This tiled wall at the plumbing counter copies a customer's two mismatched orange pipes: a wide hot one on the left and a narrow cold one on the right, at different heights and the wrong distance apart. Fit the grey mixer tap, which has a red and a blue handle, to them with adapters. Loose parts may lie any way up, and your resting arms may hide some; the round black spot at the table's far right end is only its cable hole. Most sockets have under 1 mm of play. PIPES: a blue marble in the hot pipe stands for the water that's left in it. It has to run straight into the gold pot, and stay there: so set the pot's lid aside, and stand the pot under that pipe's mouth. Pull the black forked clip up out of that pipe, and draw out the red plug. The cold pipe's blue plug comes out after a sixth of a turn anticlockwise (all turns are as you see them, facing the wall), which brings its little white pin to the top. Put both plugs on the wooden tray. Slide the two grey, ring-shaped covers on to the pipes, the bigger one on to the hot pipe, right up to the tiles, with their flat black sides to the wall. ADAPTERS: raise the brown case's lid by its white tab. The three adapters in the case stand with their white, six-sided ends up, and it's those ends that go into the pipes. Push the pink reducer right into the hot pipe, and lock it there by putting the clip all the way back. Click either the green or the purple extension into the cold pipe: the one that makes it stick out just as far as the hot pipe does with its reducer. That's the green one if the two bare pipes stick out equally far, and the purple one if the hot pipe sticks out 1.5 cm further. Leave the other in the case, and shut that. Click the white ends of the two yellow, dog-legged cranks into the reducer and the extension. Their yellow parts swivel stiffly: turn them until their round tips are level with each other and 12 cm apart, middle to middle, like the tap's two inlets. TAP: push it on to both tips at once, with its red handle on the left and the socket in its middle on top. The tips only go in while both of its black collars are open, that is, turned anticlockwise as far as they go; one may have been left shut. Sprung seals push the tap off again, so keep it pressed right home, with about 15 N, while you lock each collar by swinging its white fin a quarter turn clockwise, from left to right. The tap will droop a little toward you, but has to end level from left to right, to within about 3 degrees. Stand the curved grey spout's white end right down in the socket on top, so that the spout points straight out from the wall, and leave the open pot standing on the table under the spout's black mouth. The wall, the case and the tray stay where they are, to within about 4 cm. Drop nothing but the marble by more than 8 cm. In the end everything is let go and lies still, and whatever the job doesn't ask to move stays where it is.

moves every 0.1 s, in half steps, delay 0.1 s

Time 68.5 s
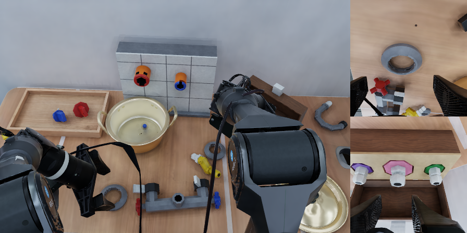C549 R553647388553568551430502571040 L460661338547588509477502597087

R501506496
R500504497
hold
hold
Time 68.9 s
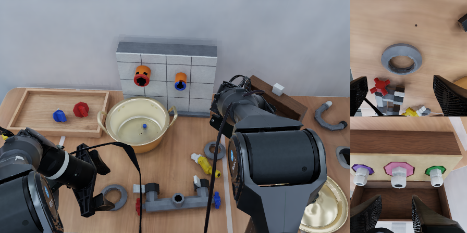C549 R553648388553568551429502571040 L460661338547588509477502597087

hold
L506524503
L510548504500500497500
L508542503
L507534507
L508530506
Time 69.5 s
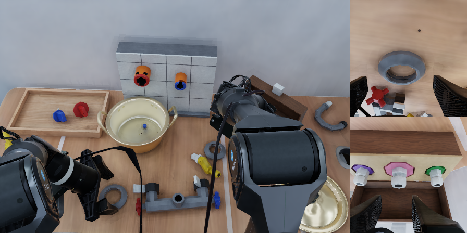C549 R553648388553568550429502571040 L462668339548588509477503597087

L507522504
L503512503
L500504503500500500460
L500500500500500500460
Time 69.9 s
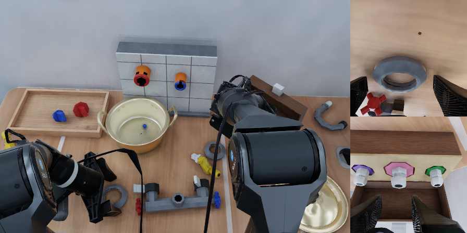C549 R553648388553568550430502571040 L463671339548587509477502597073

L500500500500500500460
L500500500500500500460
L500500500500500500460
L499500501500500500460
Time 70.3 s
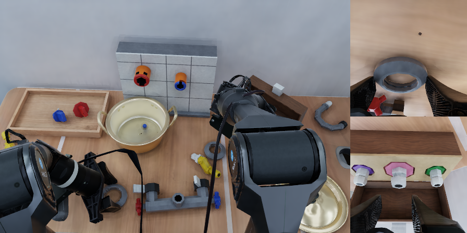C549 R553648388553568550430502571040 L463671339548587509477503597066

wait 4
L500482500
L500464500
L500448500
L500442497
L501458496
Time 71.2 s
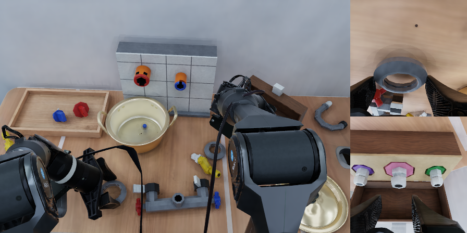C549 R553648388553568550430502571040 L463665340548587509477502597066

L500476494
L499488496
L499492499
L499492499
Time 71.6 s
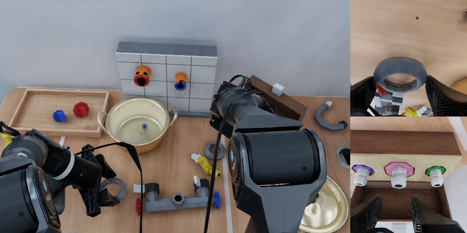C549 R553648388553568550430502571040 L463663339548587509477503597066

L499492499
L499494499
hold
hold
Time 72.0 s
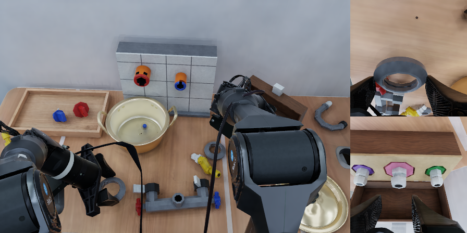C549 R553648388553568550430502571040 L463662339548587509478503597066

hold
hold
L484500524522512517490
L468500548545526534490
L456496566563536550490
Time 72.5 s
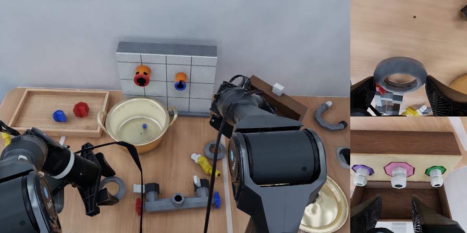C549 R553648388553568550430502571040 L462661341543589514483493598066

L447492572567538557490
L447484569564538560490
L447474566563538561490
L453460566562538566490
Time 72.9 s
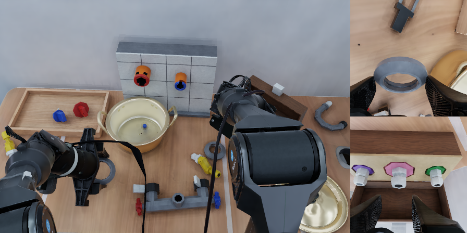C549 R553648388553568550430502571040 L455658352521589540512457589066

L460450570560538567490
L482436582559542563490
L501426589556546563490
L516416591555546564490
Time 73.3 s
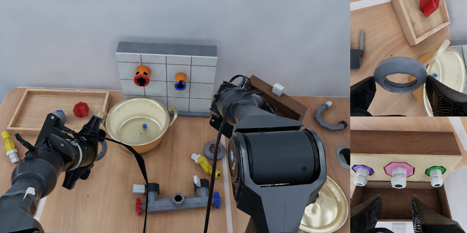C549 R553648388553568550430502571040 L454649363506577564550442564066

L520406592553542566490
L522408582547538571490
L522420571542534568490
L514446548526522555490
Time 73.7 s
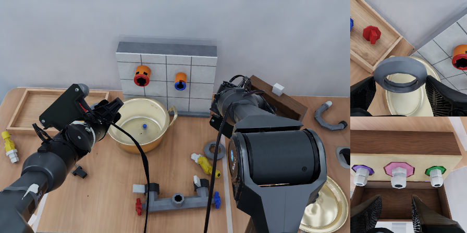C549 R553648388553568550430502571040 L460635376502557582583453531066

L535468544514524554490
L558484547504532558490
L582498546498544566490
L593510541495550569490
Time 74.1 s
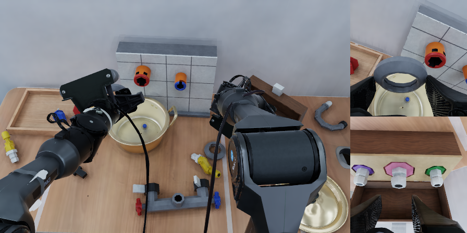C549 R553648388553568550430502571040 L471630383505552585597478509066

L570512546495536552490
L540512556497520534490
L511510540498506516490
L498508521498500510490
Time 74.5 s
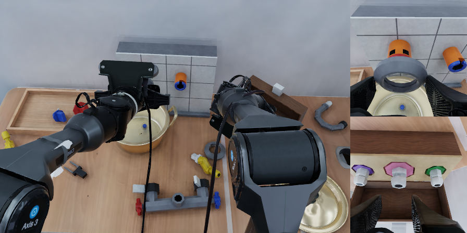C549 R553648388553568550430502571040 L482631390509554584599499490066

L491508508497498506490
L491508506
L490508504
L493508504
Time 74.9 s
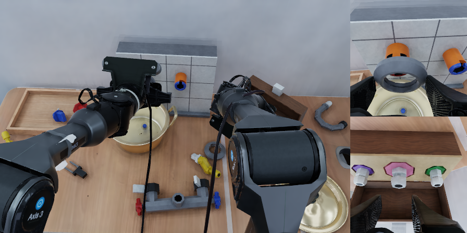C549 R553648388553568550430502571040 L482632391509555583599501489066

L493506504
L493504504
L496502501
hold
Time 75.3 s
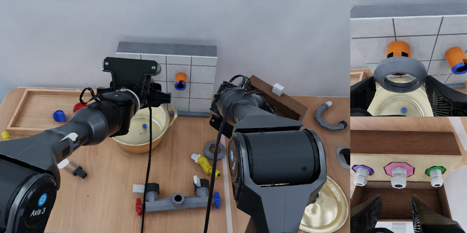C549 R553648388553568550430502571040 L482632391508555583599502490066

hold
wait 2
L496500501501498501490
L493500504
L491500506
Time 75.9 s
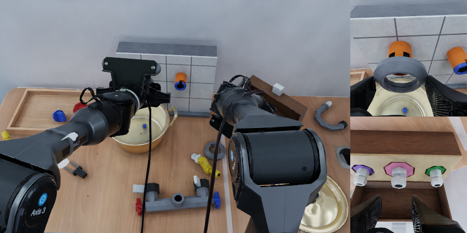C549 R553648388553568550430502571040 L481632392506555583600502491066

L496500507500498500490
L497498511
L497500514500496500490
L498500516503498500490
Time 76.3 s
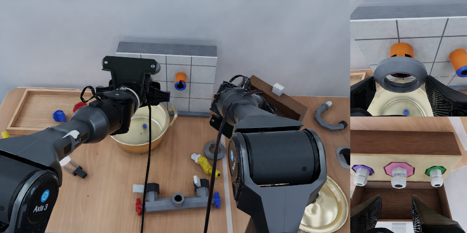C549 R553648388553568550430502571040 L481632393506555583600502492066

L503500514506498500490
L506500511
L503498511508498500490
L503498511513498499490
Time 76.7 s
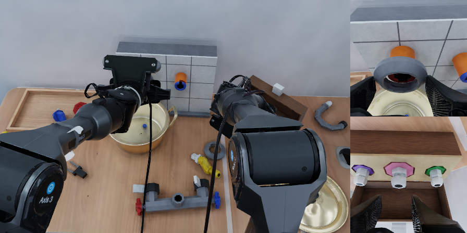C549 R553648388553568550430502571040 L481633395505553584600502493066

L503498514516496499490
L503498514516496499490
L500496514511498500490
L500496514506498500490
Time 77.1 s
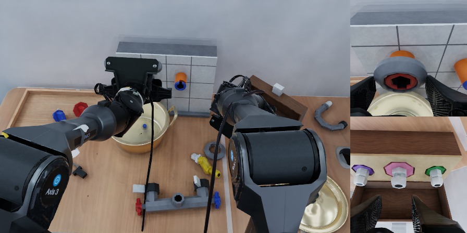C549 R553648388553568550430502571040 L481633398504548588600502495066

L497498514
L497496517
L498496518
L498496516
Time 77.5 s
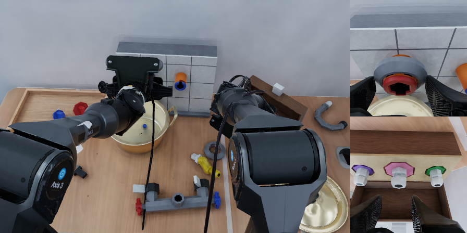C549 R553648388553568550430502571040 L482633400503547588600502495066

L498496516
L500496517
L500496514
L500494514
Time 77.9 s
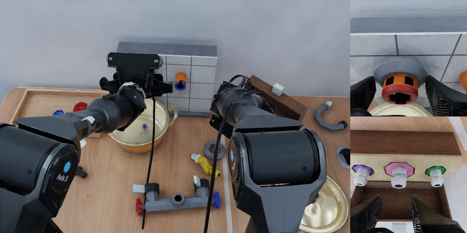C549 R553648388553568550430502571040 L482633402503547588600502496066

L498492516503502503490
L498492513
L497492508
L497492508
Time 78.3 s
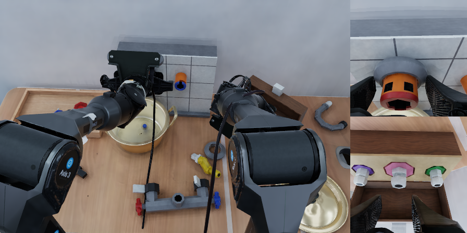C549 R553648388553568550430502571040 L482633403503547588600502495066

L497492508
L497492508
L497492508
L497492508
L499492507
L497492508
R507524504 L499496504501500501490
R514548511 L501502499500500500490
R515554516 L503500500500500500520
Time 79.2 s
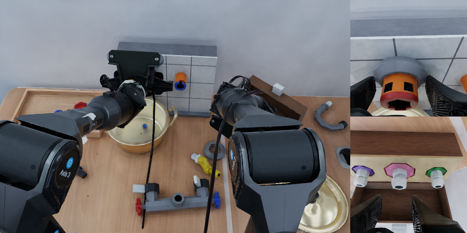C549 R554651388554568549430504572040 L482633403503547588600503495066

R514548517 L501500501500500500520
R506528514 L500500500500500500516
R503514509
R500504506501500501460 L499490467500502503500
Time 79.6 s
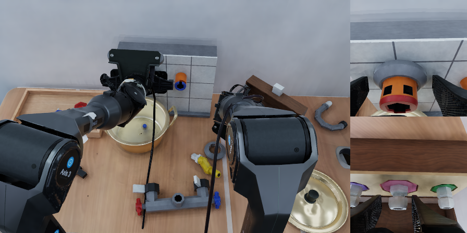C549 R556657390554568550430503571040 L482633404503547588600502495084

R501504504500500503460 L495474438500504506500
R501504504500500503476 L503466441514518528500
R500502503501500501479 L517464461528532548500
R500502503501500501479 L543468472536546557493
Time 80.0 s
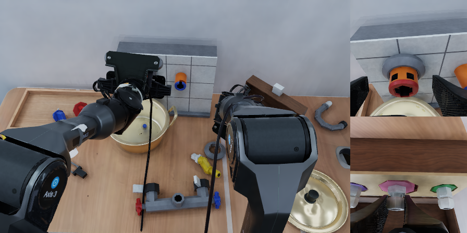C549 R556657390553568550430503571021 L481629397504543590598516488084

R500502503500500500479 L564468474542556557493
R499484501 L577460467543562553491
R499466501 L581454463543564550495
R499440501 L575454457541566550493
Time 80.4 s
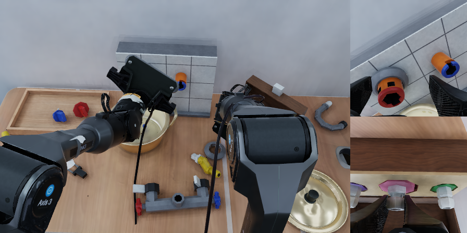C549 R555656390553569549430503571021 L492626393524526593579551465074

R500414500 L568456453539564551494
R503424500 L557474444535564553492
R503450497 L553492434529564555494
R504472496 L545508425526566555492
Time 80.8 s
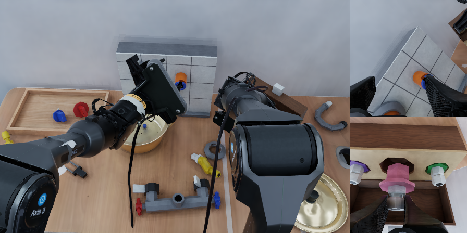C549 R555648391552569549429503571021 L501621386551520584543579456065

R503478497 L536516420523566555495
R503478497 L522524417518566555487
R501482499 L509530415515568555489
R500488500 L503518441508546537494
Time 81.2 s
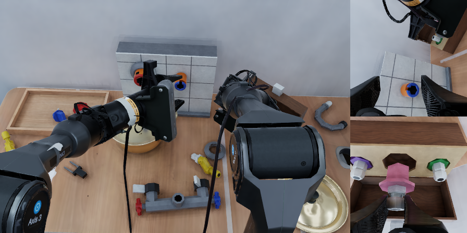C549 R556646390553569549430503571021 L504625374571531563498591459050

R499494501 L500508463503524517500
L500498483500506503500
L499494493
L500494494
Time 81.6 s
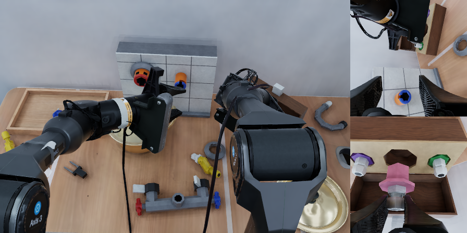C549 R556646390554568549430503572021 L503626370575535556486591461050

L500494494
L500496494
hold
L500502497
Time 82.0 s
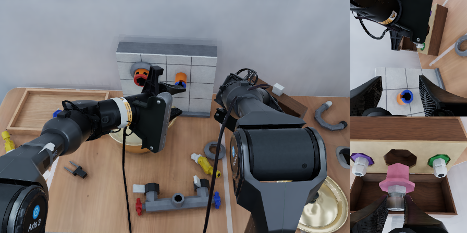C549 R556646390554568549430503572021 L503625370575535556487591462050

hold
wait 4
R489494497518498521490
R476490496538498541490
R460490494549494558490
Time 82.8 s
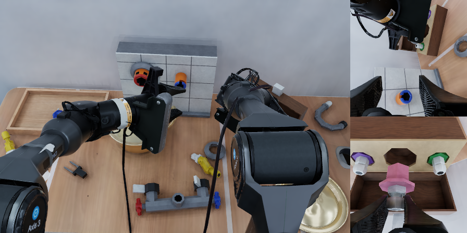C549 R555643389548568555430492571021 L503625370575535556487591461050

R449492491552492564490
R435490485547488568490
R420490478542484571490
R407486471536480574490
